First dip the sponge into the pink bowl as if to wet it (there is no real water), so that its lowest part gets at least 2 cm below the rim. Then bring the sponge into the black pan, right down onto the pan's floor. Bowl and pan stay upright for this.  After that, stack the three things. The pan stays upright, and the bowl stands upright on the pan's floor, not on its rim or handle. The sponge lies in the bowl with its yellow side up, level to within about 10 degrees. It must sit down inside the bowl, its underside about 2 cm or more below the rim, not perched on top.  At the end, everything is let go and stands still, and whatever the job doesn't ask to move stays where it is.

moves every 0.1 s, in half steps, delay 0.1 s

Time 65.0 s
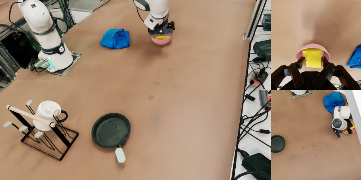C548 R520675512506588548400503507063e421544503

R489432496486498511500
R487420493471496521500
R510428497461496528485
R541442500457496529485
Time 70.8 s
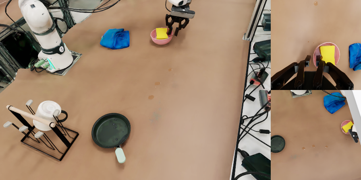C548 R535675509474597500404474507020e438576510

R500516503503500495500
R501512504503500495500
R501510504503500495500
R501508504503500495480
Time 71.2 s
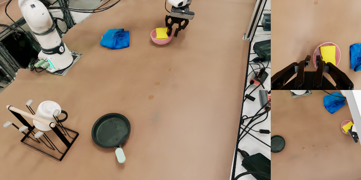C548 R535676509474597499404474507020e437576510

R501506504503500495480
R501506504503500495482
R503506503503500495490
R501506502503500495500
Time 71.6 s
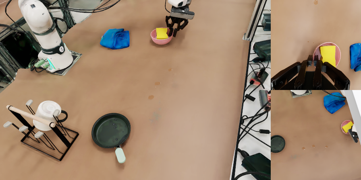C548 R535676510475597499403475507004e437576510

R500506503505500496500
R498506501
R498506501505500496496
R498506501505500496496
R498506501505500496496
R498506501505500496496
R498506501505500496496
R497506503
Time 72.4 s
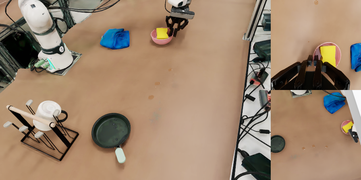C548 R536676510475597499403476507004e437575511

R497506503
R497506503
R498506504
R498506504
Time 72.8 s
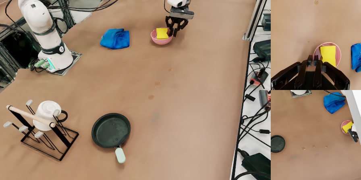C548 R535676509477597500403477507004e436574511

R498506504
R498506504
R498486504
R498466504
R497430503503504500496
R497392503503506500496
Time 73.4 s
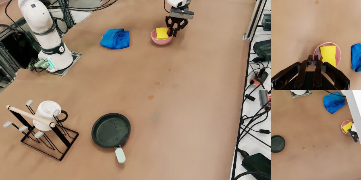C548 R536676509477597500403477506004e436573511

R484370477503508503496
R466362455501510504496
R451394432501508507496
R438430416499506508496
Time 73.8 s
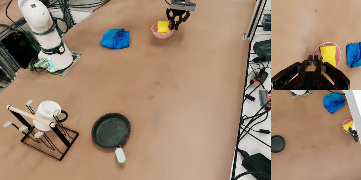C548 R537660505480598503402480509004e434566509

R433458410498502510496
R442476431496500508496
R449480433497500505496
R452478431
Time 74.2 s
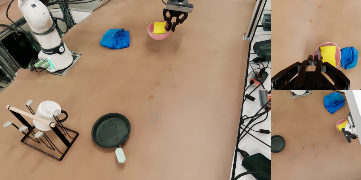C548 R530658493477597504403477511004e431558507

R451476419e471446477
R460474434e474452477
R459472433
R461470429
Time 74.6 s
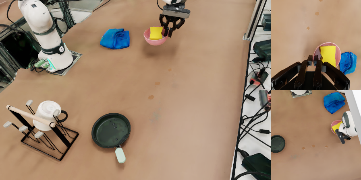C548 R524658482477597503403477511004e428554505

R458470419
R465470431
R465472428
R466472425
